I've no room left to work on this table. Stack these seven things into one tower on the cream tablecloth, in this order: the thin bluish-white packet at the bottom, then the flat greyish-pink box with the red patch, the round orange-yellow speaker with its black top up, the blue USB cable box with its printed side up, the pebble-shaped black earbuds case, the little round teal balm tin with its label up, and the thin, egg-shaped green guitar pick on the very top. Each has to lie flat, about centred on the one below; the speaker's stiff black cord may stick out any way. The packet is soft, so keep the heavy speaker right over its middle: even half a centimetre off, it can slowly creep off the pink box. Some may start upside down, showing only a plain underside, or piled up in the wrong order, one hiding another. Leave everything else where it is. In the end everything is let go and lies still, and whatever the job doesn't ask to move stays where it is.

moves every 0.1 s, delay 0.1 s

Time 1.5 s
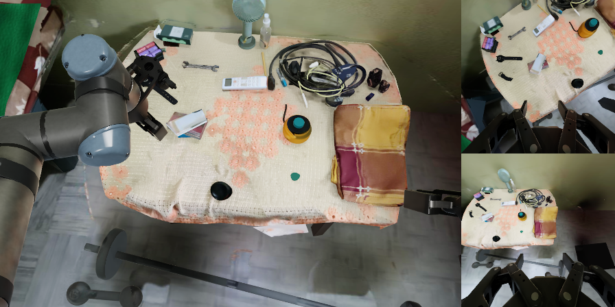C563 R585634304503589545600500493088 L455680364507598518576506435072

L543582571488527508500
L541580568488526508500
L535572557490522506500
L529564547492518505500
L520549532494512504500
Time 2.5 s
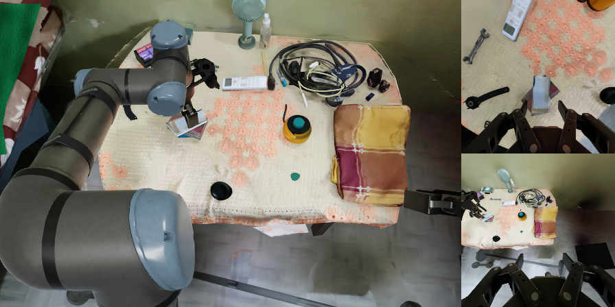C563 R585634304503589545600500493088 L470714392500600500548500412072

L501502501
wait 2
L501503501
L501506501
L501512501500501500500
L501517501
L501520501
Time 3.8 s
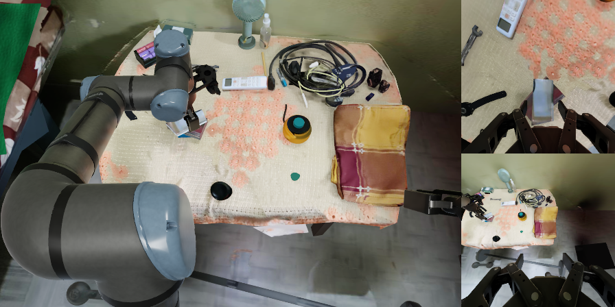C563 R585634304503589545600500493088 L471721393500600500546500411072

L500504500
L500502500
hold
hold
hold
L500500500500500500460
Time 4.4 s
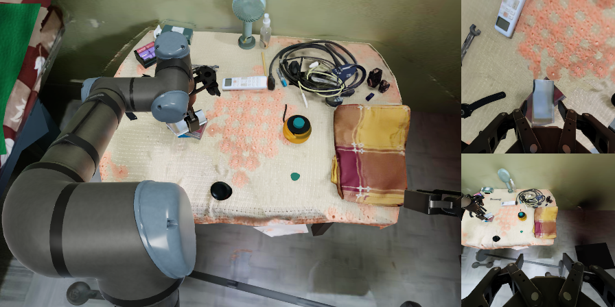C563 R585634304503589545600500493088 L471722393500600500546500411072

L500500500500500500460
L500499500500500500460
L500498500
L500496500500500500460
L500493500500500500460
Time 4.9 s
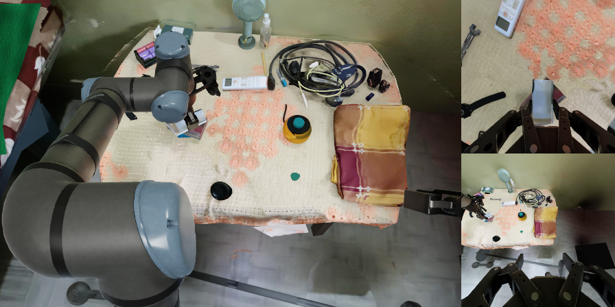C563 R585634304503589545600500493088 L471722393500600500546500411046

L500484500500500500460
L501474500500499500460
L507468497500494500460
L513466494500489500490
L528475487500477500490
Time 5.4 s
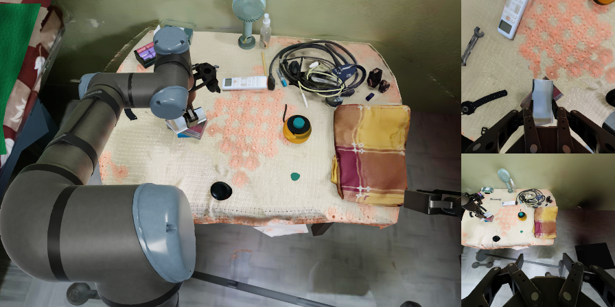C563 R585634304503589545600500493088 L471718392500600500546499411044

L541484481500466500490
L556497475500455500490
L566507470500446500490
L572513466500441500490
L576517465500438501490
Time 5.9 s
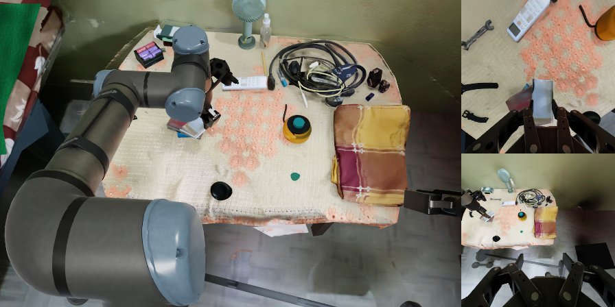C563 R585634304503589545600500493088 L484714387500600499576499435044

L575519465500439500490
L573521466500440500490
L561523471500450500490
L550524476500458500490
L534521483500472500490
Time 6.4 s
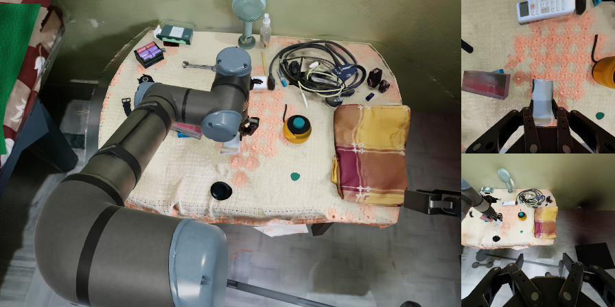C563 R585634304503589545600500493088 L506720378500600500600500490044

L522517489500482500490
L512512494500490500490
L506507497500495500490
L503504498
L502502499
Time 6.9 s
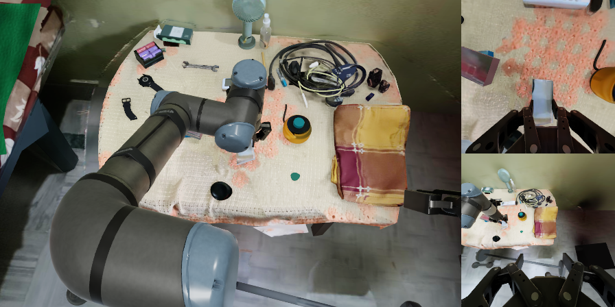C563 R585634304503589545600500493088 L513724375500600500600500510044

hold
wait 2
L500503500
L501505500
L501511500
L501516500500499500490
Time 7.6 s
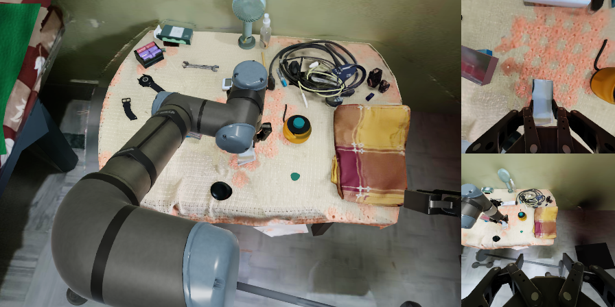C563 R585634304503589545600500493088 L513725374500600500599500511044

L501518499
L501520499
L501516499
L501513500
L500508500
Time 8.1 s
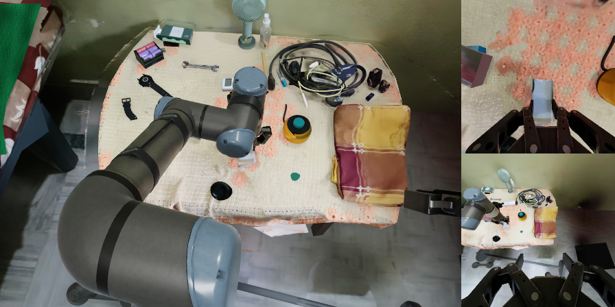C563 R585634304503589545600500493088 L514730374500600500599500511044

L500505500
L500502500
L500502499
hold
hold
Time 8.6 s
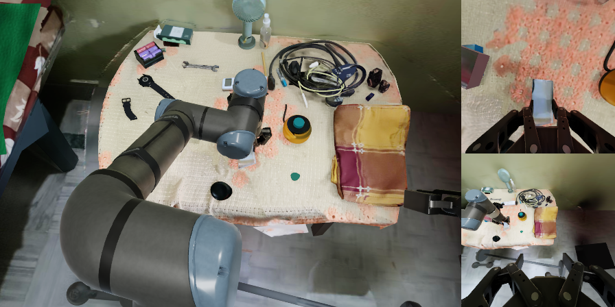C563 R585634304503589545600500493088 L514732374500600500599500511044

hold
L500500500500500500537
L500500500500500500537
L500500500500500500537
L500500500500500500537
L500497500500500500537
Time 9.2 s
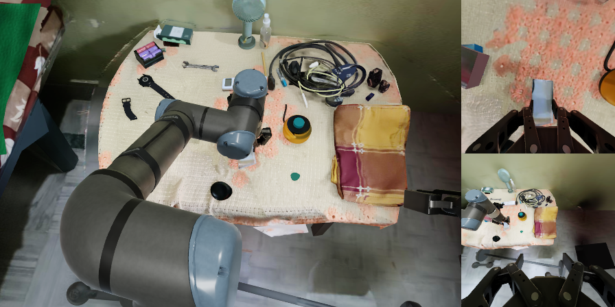C563 R585634304503589545600500493088 L514732374500600500599500511052

L500493500500500500521
L500482500500499500506
L500471500
L494462504500495500500
L487457507500490500500
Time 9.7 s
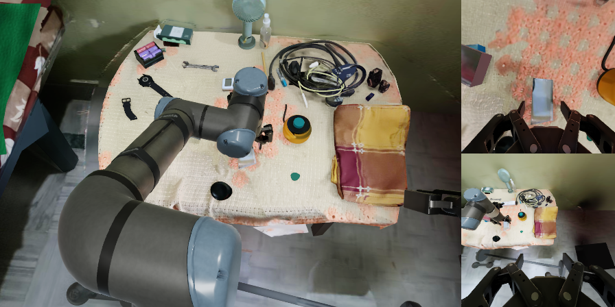C563 R585634304503589545600500493088 L514729374500600499599500512081

L472461514500478500500
L458465521501468500500
L443473527501457500500
L432479532501448500500
L425483535501443500500
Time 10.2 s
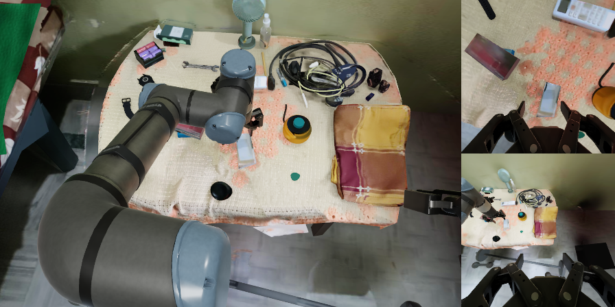C563 R585634304503589545600500493088 L505719378500600499593500536081

L420486537500439500500
L421489537500440500500
L424491536500442500500
L436498530500451500500
L447503524500460500500
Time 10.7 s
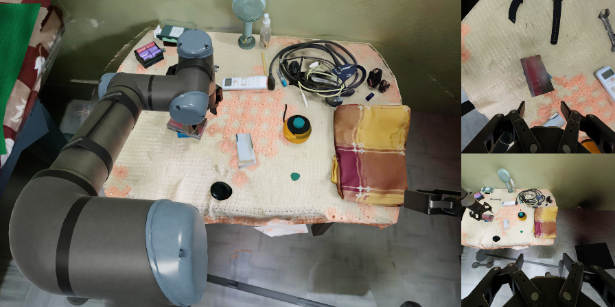C563 R585634304503589545600500493088 L482715388500600500556500583081

L464506516500473500500
L477508510500483500500
L487506506500490500500
L493504504500495500500
L496502503
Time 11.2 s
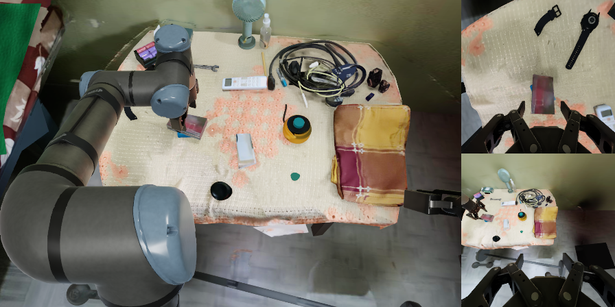C563 R585634304503589545600500493088 L471717392500600500531500595081

L497500502
L498500502
L498499501
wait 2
L499502501
L499506501
L499514502
L499521501
L499526501
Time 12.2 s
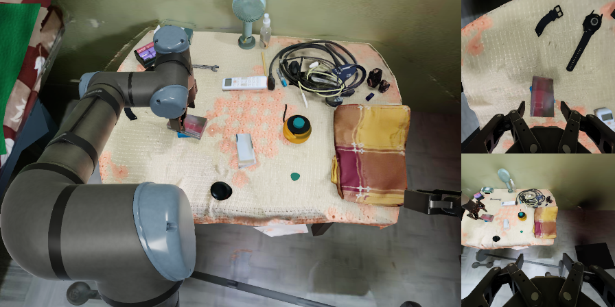C563 R585634304503589545600500493088 L471718393500600500530500596081

L499528501
L499523501
L499518501
L499511500
L499507500
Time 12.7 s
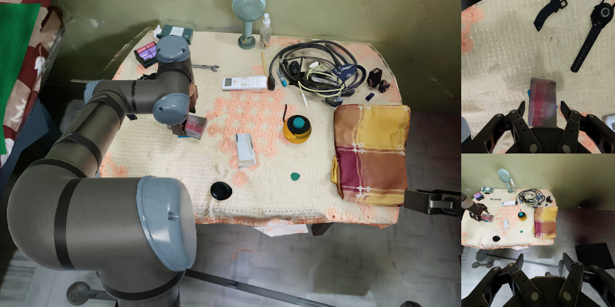C563 R585634304503589545600500493088 L470726393500600500529500596081

L499504500
L499502500
hold
hold
hold
L500500500500501500460
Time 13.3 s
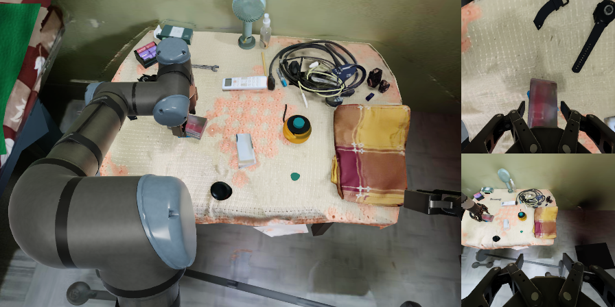C563 R585634304503589545600500493088 L470727393500600500529500596081

L500500500500501500460
L500499500500501500460
L500498500
L500496500500500500460
L500493500500500500460
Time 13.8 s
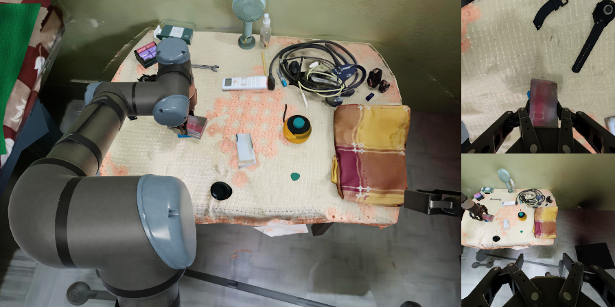C563 R585634304503589545600500493088 L470727393500600500530500595056

L500484500500500500460
L501474500500500500460
L507467498501505500460
L513463495501510500490
L529469488501521500490
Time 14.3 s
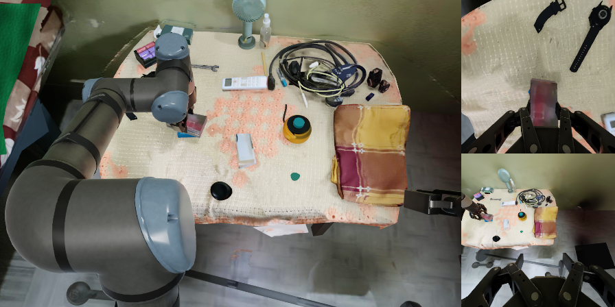C563 R585634304503589545600500493088 L470724393500600499530501595054

L543475481501531500490
L558485474500543500490
L569493468500551500490
L576499464500557500490
L580502461500560500490
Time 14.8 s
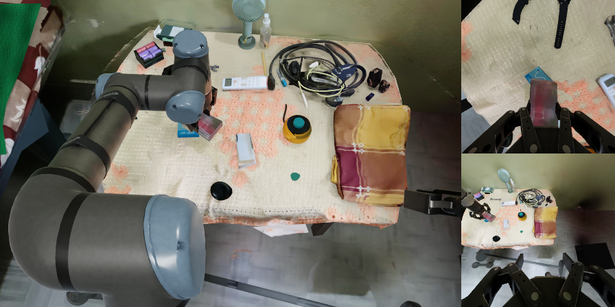C563 R585634304503589545600500493088 L484717387500600499561500579054

L579505462501559500490
L576507463501558500490
L564510469501549500490
L553512475500540500490
L536512483500527500490
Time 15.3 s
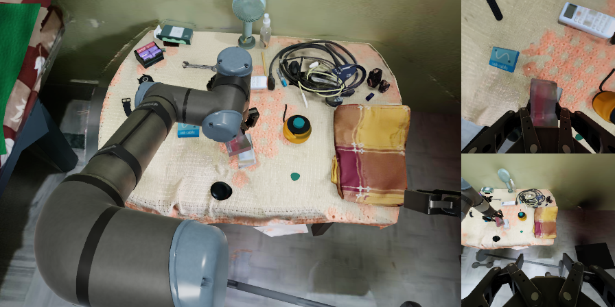C563 R585634304503589545600500493088 L505719378500600500593500536054

L523512489500517500490
L513509494500509500490
L507506496500505500490
L504503498
L502501499
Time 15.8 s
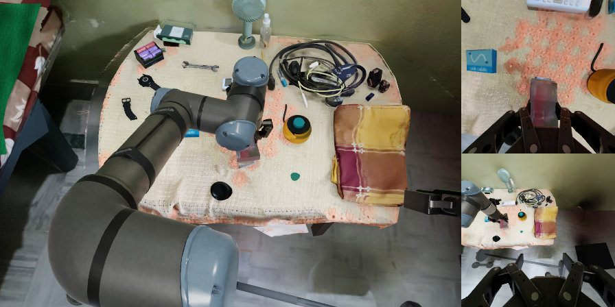C563 R585634304503589545600500493088 L513722374500600500599500513054

L502500499
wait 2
L501503500
L501505500
L500511500
L500516500
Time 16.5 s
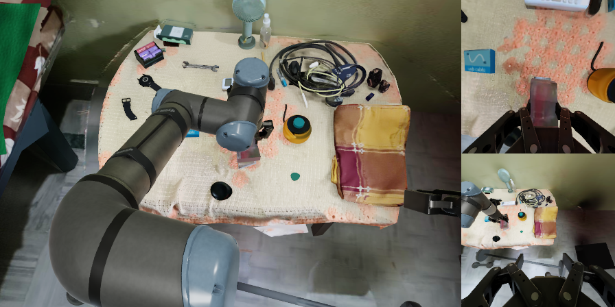C563 R585634304503589545600500493088 L514723374500600500599500512054

L500519500500501500490
L500520500
L500517500
L500513500
L500508500
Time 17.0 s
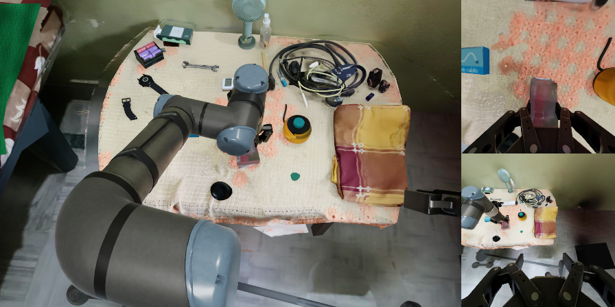C563 R585634304503589545600500493088 L514728374500600500599500512054

L500505500
L500503500
hold
hold
hold
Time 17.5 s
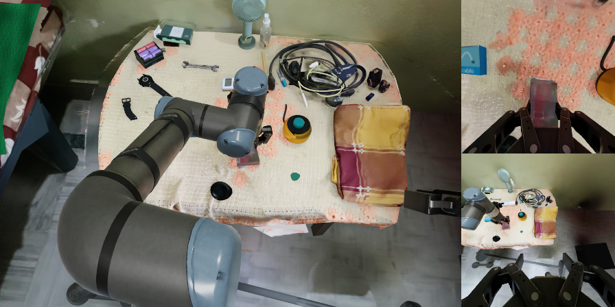C563 R585634304503589545600500493088 L514730374500600500599500511054

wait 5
L500499500500501500521
L500499500500501500521
L500499500500501500521
L500499500500500500521
L500495500500500500521
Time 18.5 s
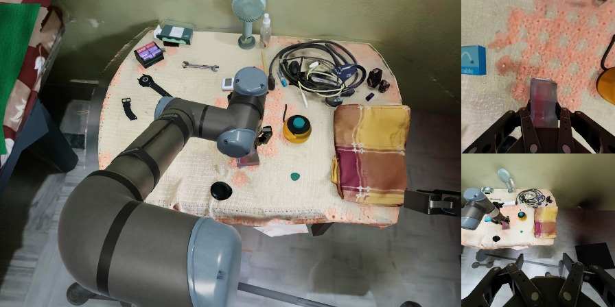C563 R585634304503589545600500493088 L514730374500600499599500511061

L500491501500500500507
L500481501
L501470502
L508461504501502500500
L515455506501505500500
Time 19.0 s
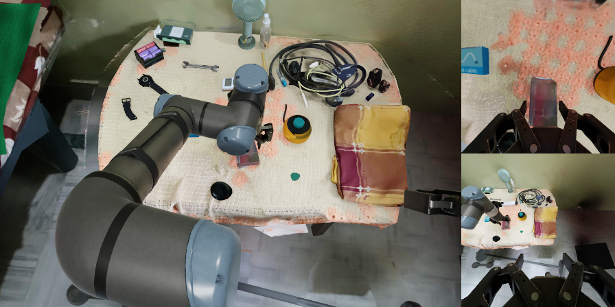C563 R585634304503589545600500493088 L514727374500600499599500511074

L533455512501511500500
L549456517501517500500
L567460523501523500500
L581465526500528500500
L586471528500529500500
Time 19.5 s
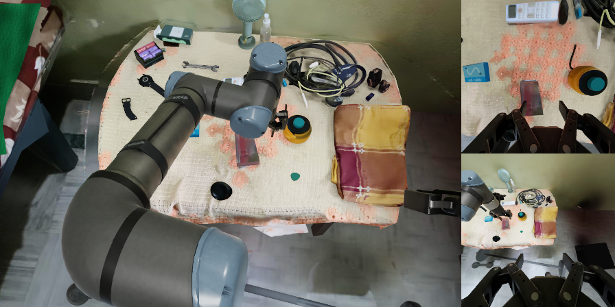C563 R585634304503589545600500493088 L522715377500600500600500500075

L587475528500530500500
L575484523500526500500
L562491519500521500500
L543499512500515500500
L527504508500509500500
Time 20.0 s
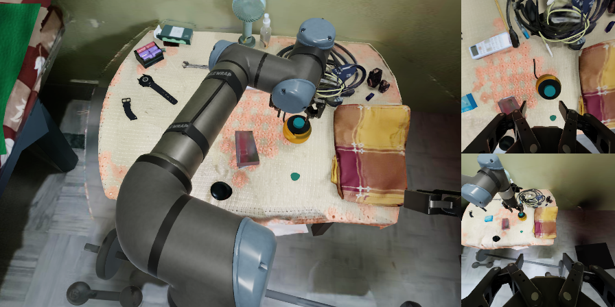C563 R585634304503589545600500493088 L547707387500600500595500470075

L515504504500505500500
L508504502
L504502501
L502501500
hold
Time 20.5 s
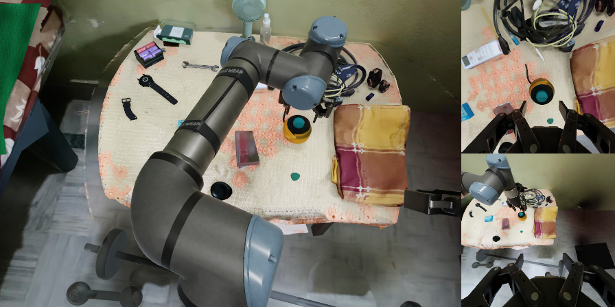C563 R585634304503589545600500493088 L552708388500600500593500464075

hold
hold
L501503501500500500478
L501506501500500500478
L501514501500500500478
L501520502
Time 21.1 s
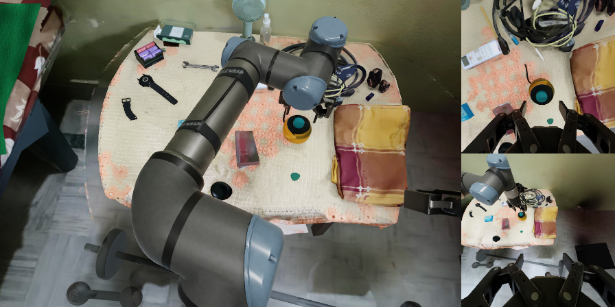C563 R585634304503589545600500493088 L552708388500600500593500464075

L500524501500500500486
L500526501
L500521501
L500517501
L500511501
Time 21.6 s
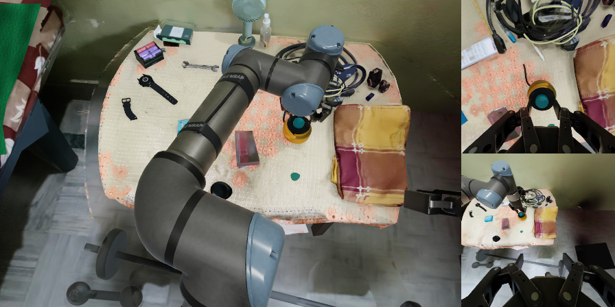C563 R585634304503589545600500493088 L553714389500600500593500464053

L500507501
L500504500
L500502500
hold
hold
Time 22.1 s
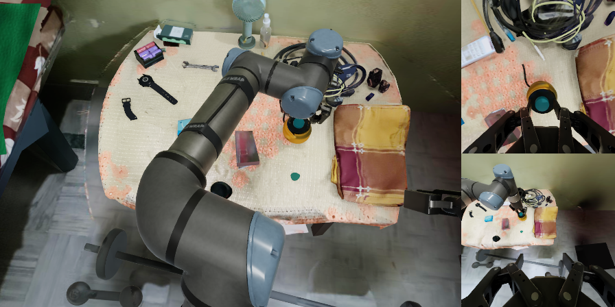C563 R585634304503589545600500493088 L553717389500600500593500464053

hold
L500500500500500500460
L500499500500500500460
R498504505 L500499500500500500460
R496509510498500500500 L500498500
R491521524496500500500 L500496500500500500460
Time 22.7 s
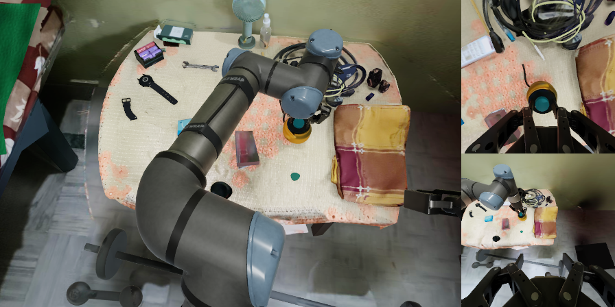C563 R585634304503589545600500493088 L553717389500600500593500464038

R487532536494499500500 L500493500500500500470
R482545551492499501500 L500484500500500500470
R477556562490499501500 L500475501500500500470
R475563570489499501500 L492466499499500498490
R473567574488499501500 L485459498498500497490
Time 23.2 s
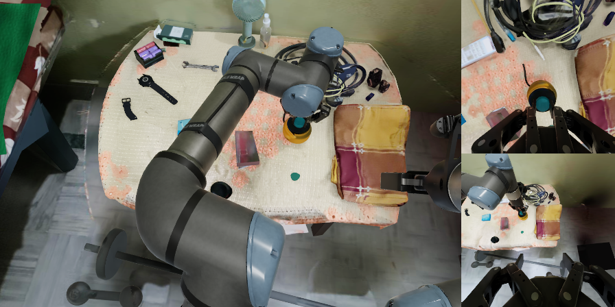C563 R581644315503592540600500493088 L552715389500600499593500464031

R472568577488499501500 L466461495495500493490
R471569578488499501500 L450464492492500490490
R471569578488499501500 L431470488489500487490
R471570578488499501500 L417475485486500484490
R471570578488499501500 L407478483484499482490
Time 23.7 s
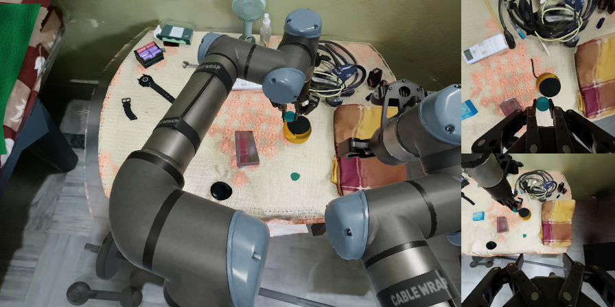C563 R573662336502596529600499494088 L544705387506600494593493464031

R471570579488499501500 L402480482483499481490
R471570579488499501500 L399481481483499481490
R471570579488499501500 L398482481483500480490
R471570579488499501500 L398482480483500480490
R471571579488499502500 L398482480483500480490
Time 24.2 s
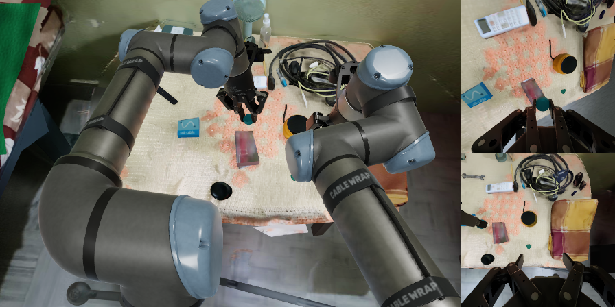C563 R563685362501599515600499496088 L512700381526594476589467468031

R472570575489499501500 L398481480483499480490
R474569572489499501500 L397481481483499480490
R478562559491499501500 L404482482484499481490
R482555548492499501500 L410482484485499482490
R488542533495499501500 L428487487488500486490
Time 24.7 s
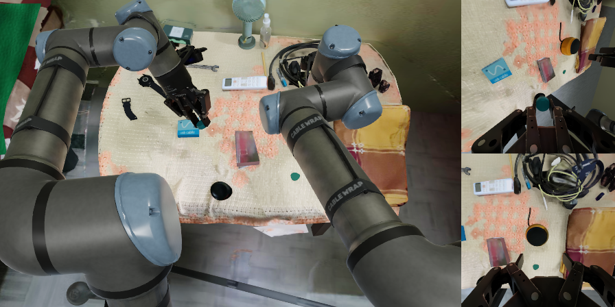C563 R554705383501600504600500497088 L482695374544581461580445476031

R492531520497499501500 L444489490490500489490
R496519511 L463493494494500493490
R498511506 L478495496496500496490
R499506503 L488497498
R500503502 L494498499
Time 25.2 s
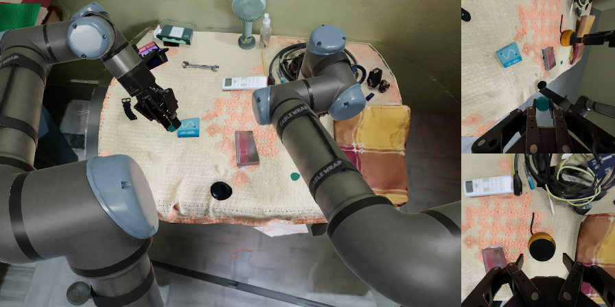C563 R552714389500600500600500498088 L466692371553571454573434482031

L497499500
L498499500
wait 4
R500504500
R500508500
R500517500
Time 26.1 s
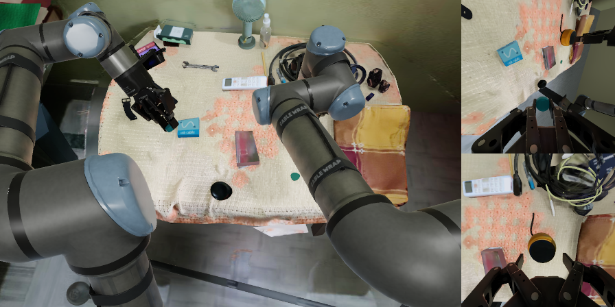C563 R552714390500600500600500498088 L465692370553571453573434482031

R500526500
R501532500
R501534500
R501529499
R500523499
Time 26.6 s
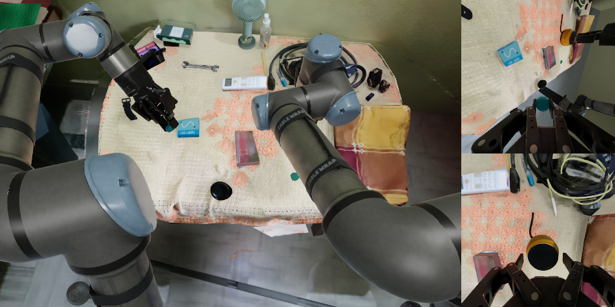C563 R552721390500600501600500498088 L465692370553571453573434482031

R500515499
R500509499
R500505499
R500503498
R500502498
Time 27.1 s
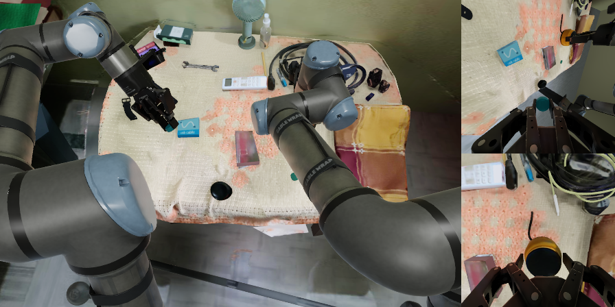C563 R552726390500600501600500498088 L465692370553571453573434482031

R500501498
hold
hold
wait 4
R500499501500500500460
R500498501500500500460
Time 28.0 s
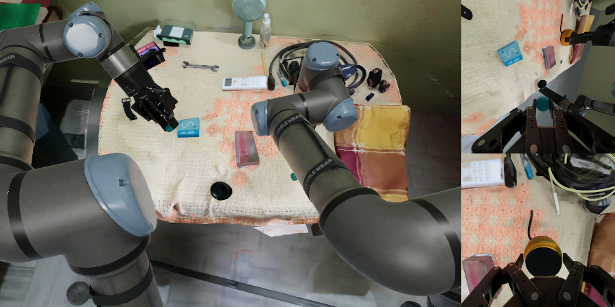C563 R552726390500600500600500498088 L465692370553571453573434482031

R500498501500500500460
R500497501
R500495501500500500460
R500493501500500500460
R500484501500500500460
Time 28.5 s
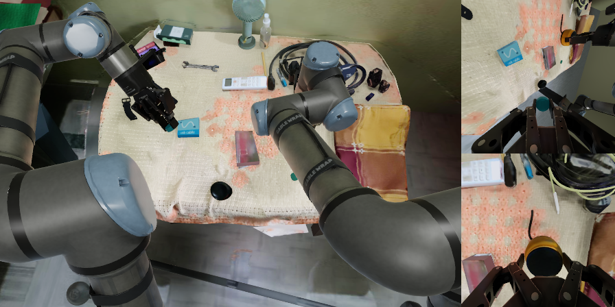C563 R552726390500600500600500498085 L465692370553571453573434482031

R500475502
R493467499
R486462497
R468464491
R452467485
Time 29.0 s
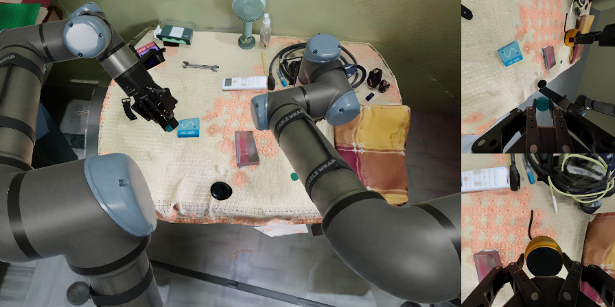C563 R550719389500600499600500498085 L465692370553571453573434482031

R433474478
R419479473
R414486470
R413490469
R426496474
